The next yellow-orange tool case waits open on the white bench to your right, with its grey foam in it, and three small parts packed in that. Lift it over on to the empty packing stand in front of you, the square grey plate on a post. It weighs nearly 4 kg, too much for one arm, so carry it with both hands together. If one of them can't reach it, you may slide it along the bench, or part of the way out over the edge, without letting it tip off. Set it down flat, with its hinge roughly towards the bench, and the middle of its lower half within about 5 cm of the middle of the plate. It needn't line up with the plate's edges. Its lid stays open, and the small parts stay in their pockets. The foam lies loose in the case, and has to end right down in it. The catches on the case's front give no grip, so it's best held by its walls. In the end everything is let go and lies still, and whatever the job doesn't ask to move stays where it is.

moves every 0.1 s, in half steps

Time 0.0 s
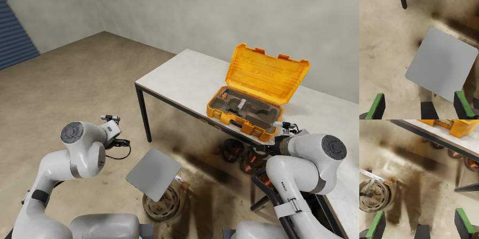C548 R610667354501586550600504492091e587628204 L428672363503588547600499494091e436626213

R497500514500502500462
R492502526500502500462
R486502556500506500464
R480500581502510499475
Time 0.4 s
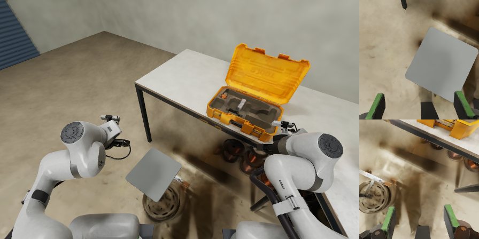C548 R609668356501586550600504491066e587626206 L428672363503588547600499494091e436626213

R481500583500510500486
R478498593500510500500
R476498600498510501500
R475496607501512502500
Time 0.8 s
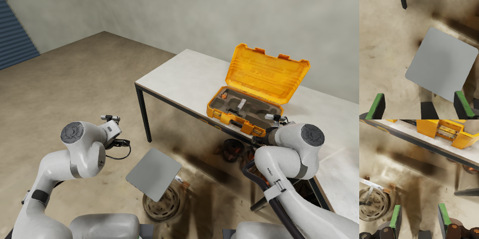C548 R606669368505586551599502486052e587617216 L428672363503588547600499494091e436626213

R478496587499510503500
R478498591499510503500
R478496593501510502500
R476496604503512501500
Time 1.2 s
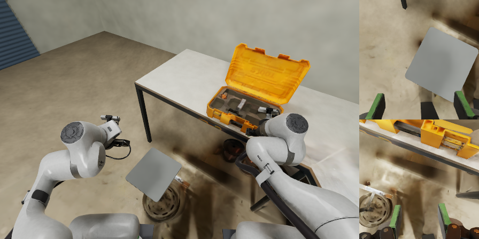C548 R602670379507586551598502482052e587609228 L428672363503588547600499494091e436626213

R482496585501510502500
R484498586500510500500
R486498592500512500500
R483496602501514497500
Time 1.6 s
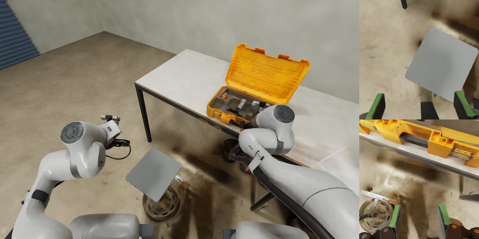C548 R598670390508586550598503478052e586604240 L428672363503588547600499494091e436626213

R488496585501512497500
R489498589501512497500
R489500593501512497500
R486498603502512495500
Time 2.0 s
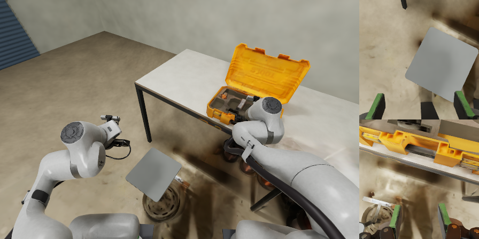C548 R595671401511586550596503474052e585601252 L428672363503588547600499494091e436626213

R490498584502510495500
R486500590501510497500
R485500593501512497500
R480498603503514497500
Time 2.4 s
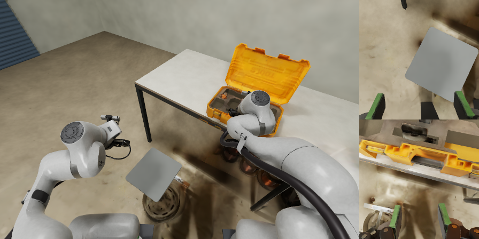C548 R591672412514586549595502469052e585600263 L428672363503588547600499494091e436626213

R486498586503510497500
R482502587501510497500
R482502592501512497500
R476502600501512497500
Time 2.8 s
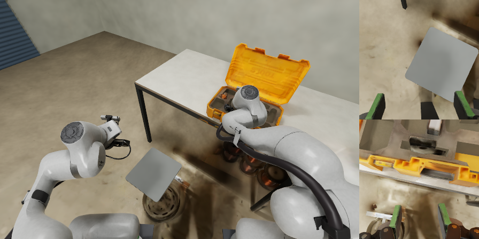C548 R587674423516585550594502466052e586600275 L428672363503588547600499494091e436626213

R482500581499510498500
R479504582499512498500
R477504585499512496500
R472504593499514496500
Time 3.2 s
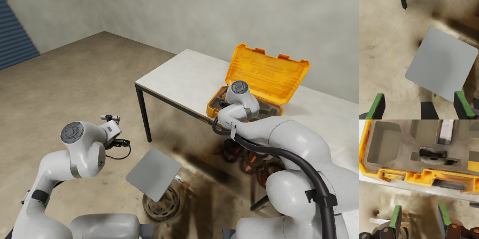C548 R582675434519585549592502462052e588602286 L428672363503588547600499494091e436626213

R477502576499512498500
R471506579499512498500
R466508582499512498500
R458508590499514496500
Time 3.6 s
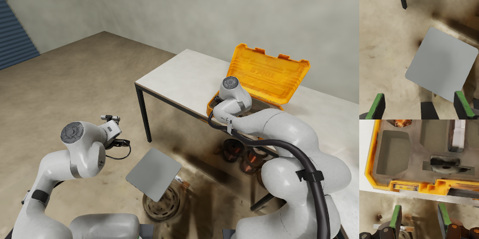C548 R577677444521585549591501458052e589606298 L428672363503588547600499494091e436626213

R467506574499510498500
R461510576499512498500
R459512576501512497500
R453514581501514496500
